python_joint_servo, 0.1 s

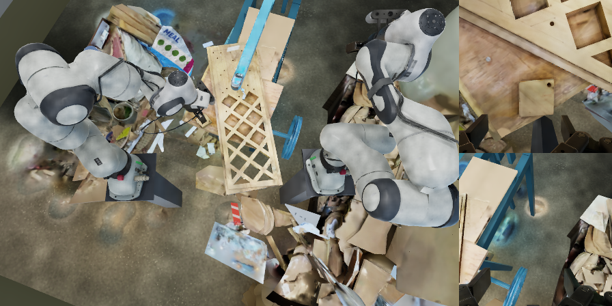R joints -6 -63 -7 -163 -2 126 -10, 349 -531 388, 47 0 -89, 1 -100 0, 88. L joints -52 1 -3 -157 1 163 1, 245 130 82, 6 -9 -99, -84 -54 0, 88. Camera -299 -22 1222, 29 0 -96, -2 -100 -1
right.servo_j([-0.098, -1.101, -0.122, -2.840, -0.027, 2.207, -0.174])
right.gripper.move(0.088)
left.servo_j([-0.900, 0.014, -0.059, -2.747, 0.013, 2.853, 0.023])
left.gripper.move(0.088)

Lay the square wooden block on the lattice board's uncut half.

left.servo_j([-0.931, 0.046, -0.050, -2.728, 0.022, 2.868, 0.002])
